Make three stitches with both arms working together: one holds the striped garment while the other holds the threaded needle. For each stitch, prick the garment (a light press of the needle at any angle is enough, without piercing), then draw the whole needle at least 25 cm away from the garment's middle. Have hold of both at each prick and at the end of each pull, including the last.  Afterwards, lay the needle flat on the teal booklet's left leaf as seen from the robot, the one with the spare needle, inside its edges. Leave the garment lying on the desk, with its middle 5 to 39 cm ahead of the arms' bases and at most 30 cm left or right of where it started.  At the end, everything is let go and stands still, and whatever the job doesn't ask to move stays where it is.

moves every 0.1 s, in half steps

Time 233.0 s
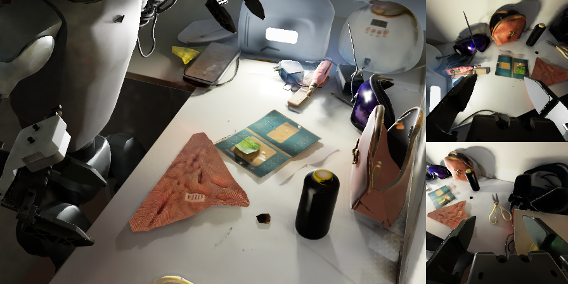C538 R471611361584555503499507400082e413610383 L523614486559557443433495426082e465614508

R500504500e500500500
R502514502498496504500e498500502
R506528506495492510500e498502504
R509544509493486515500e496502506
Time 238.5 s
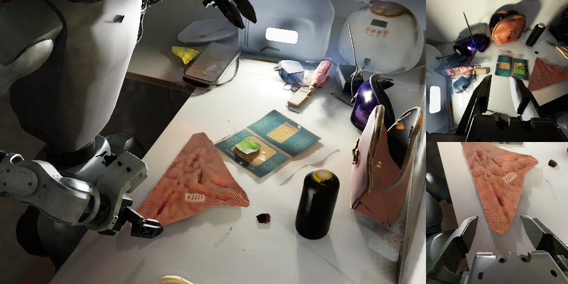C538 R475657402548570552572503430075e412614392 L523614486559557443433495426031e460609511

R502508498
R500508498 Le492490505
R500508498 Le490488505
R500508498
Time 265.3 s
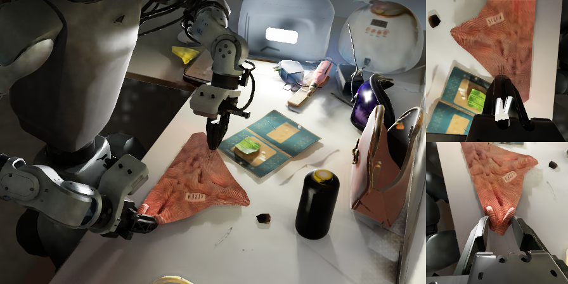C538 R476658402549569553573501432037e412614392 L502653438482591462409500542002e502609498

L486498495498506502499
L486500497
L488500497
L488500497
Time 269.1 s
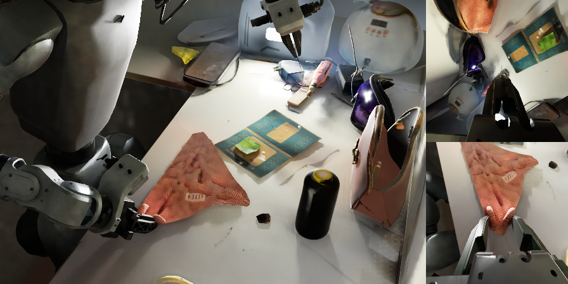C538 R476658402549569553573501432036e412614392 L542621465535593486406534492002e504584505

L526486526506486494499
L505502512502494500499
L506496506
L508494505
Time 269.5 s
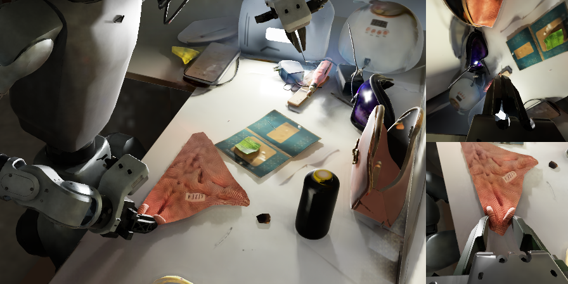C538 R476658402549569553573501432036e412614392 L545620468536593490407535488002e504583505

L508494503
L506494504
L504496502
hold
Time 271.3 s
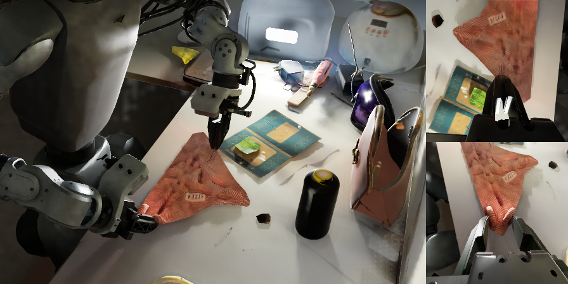C538 R476658402549569553573501432036e412614392 L503652438484591462409501542002e502609498

L480502495498506506499
L482502497500504506499
L482502497500504504499
L484502499500504504499
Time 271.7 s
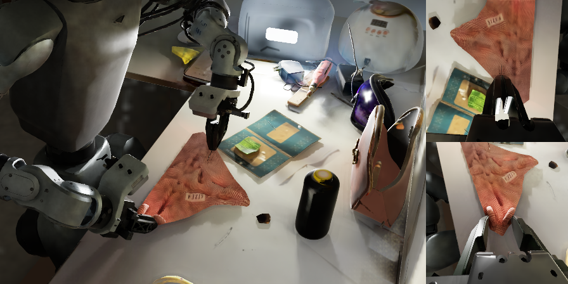C538 R476658402549569553573501432036e412614392 L502653438482591462409500542002e501609498

L488500499
L492500499
L494500498
hold
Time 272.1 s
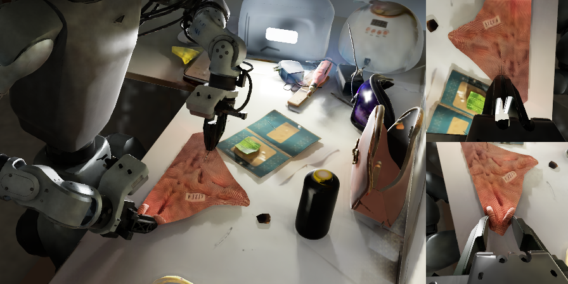C538 R476658402549569553573501432036e412614392 L501653438481590462410500544002e501609497

hold
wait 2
L500502500
L502504500
L500506500
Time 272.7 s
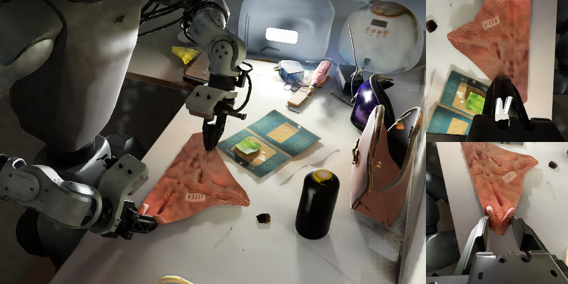C538 R476658402549569553573501432036e412614392 L500653438481590462410500544002e501609497

L500508502
L500510502
L502508502
L502508500
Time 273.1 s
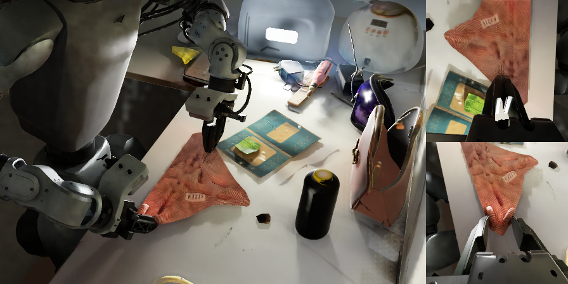C538 R476658402549569553573501432036e412614392 L500654438480590462410499544002e501609498

L502510500
L502510502
L502510502
L500500500500500500499
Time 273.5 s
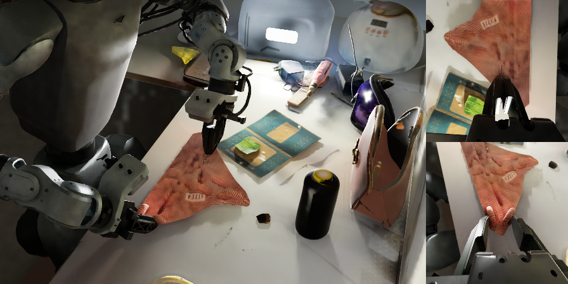C538 R476658402549569553573501432036e412614392 L500654437480590461411500545002e501610497

L500500500
hold
hold
L530478522505488492499
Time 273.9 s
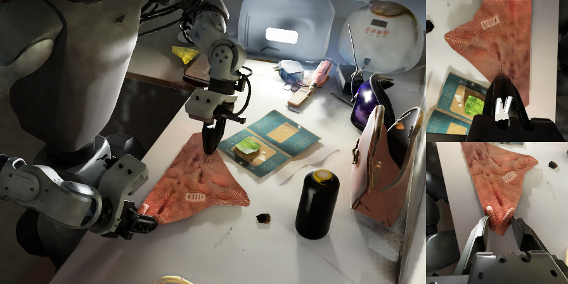C538 R476658402549569553573501432036e412614392 L501654437481590462410500544002e501609498

L559454544509476483499
L580434556510466477499
L582428554510464477499
L582428556510464477499
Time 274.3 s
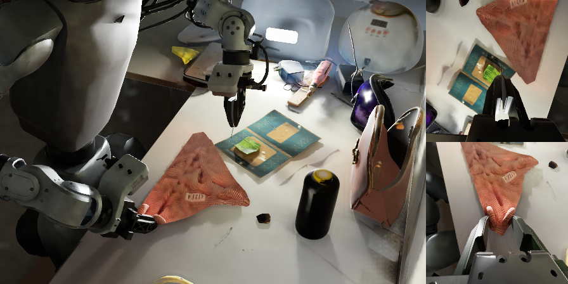C538 R476658402549569553573501432036e412614392 L514644447499594467404509527002e502602502

L586428558510464475499
L586428558510464475499
L586428558510462477499
L586428560510462477499
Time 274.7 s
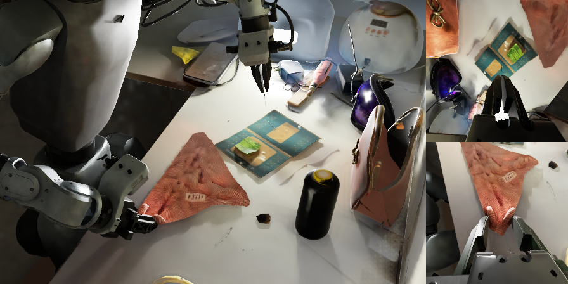C538 R476658402549569553573501432036e412614392 L528632457519595476403521509002e503592504

L585430564510462477499
L587430564512462477499
L589430564512460475499
L555458546509472485499
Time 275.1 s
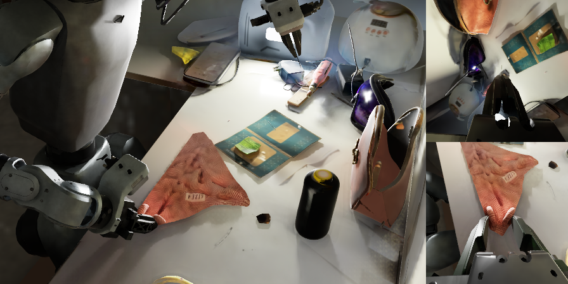C538 R476658402549569553573501432036e412614392 L543620465536592487407535491002e504584505

L524488530506484496499
L509498513502494498499
L509496509
L509494507
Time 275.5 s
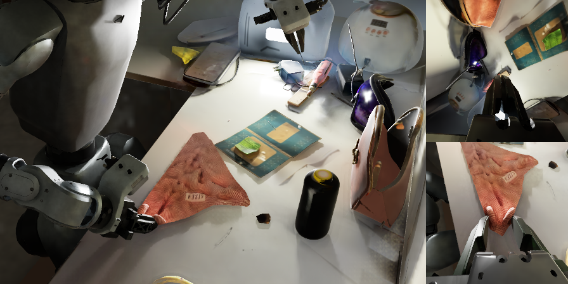C538 R476658402549569553573501432036e412614392 L544621468536593490407535489002e504584505

L510490505
L508492503
L506494502
L502496502
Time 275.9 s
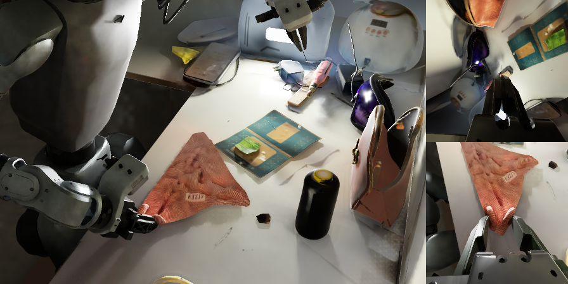C538 R476658402549569553573501432036e412614392 L545620468538592490408536488002e504583505

hold
hold
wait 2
L500506494498502502499e502504498
L499520480494508504499e506516496
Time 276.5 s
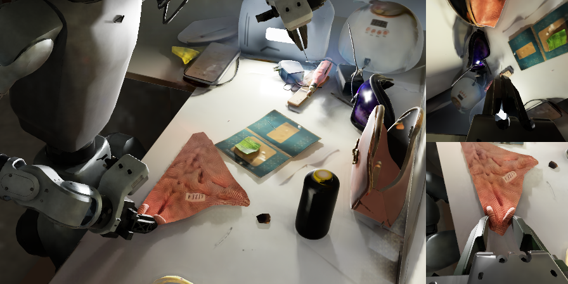C538 R476658402549569553573501432036e412614392 L545620468538592490408536488002e504584505

L497538458484514507499e508536493
L496552440475518510499e505556492
L495558428465518511499e499572490
L493562426455512509499e485584491
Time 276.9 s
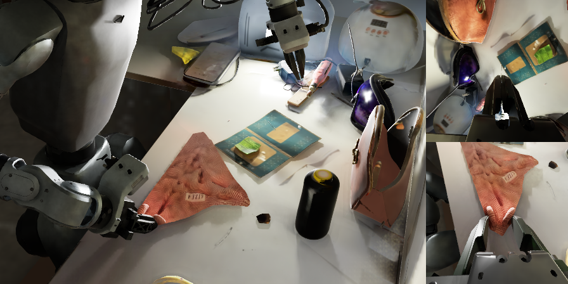C538 R476658402549569553573501432036e412614392 L543631458528592472404527492002e503595503

L491562432447504510499e469590492
L492558444440490508499e451592493
L497552464440478506499e435588495
L499548490444466506499e421578496
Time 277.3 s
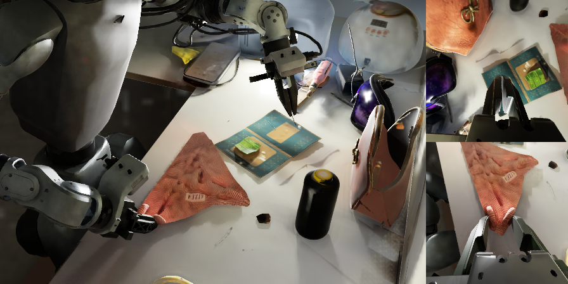C538 R476658402549569553573501432036e412614392 L540644450525579445404513476002e494611502

L501546516450456504499e416564496
L501544538460452503499e414548496
L499536548470454502499e423534493
L499526544478462500499e439522494
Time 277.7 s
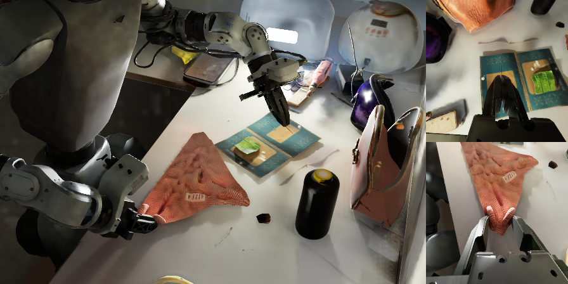C538 R476658402549569553573501432036e412614392 L540653457540568438416501446002e480620501

L498514530486476499499e460512497
L499504510492490499499e482504499
L498498496
L493498492
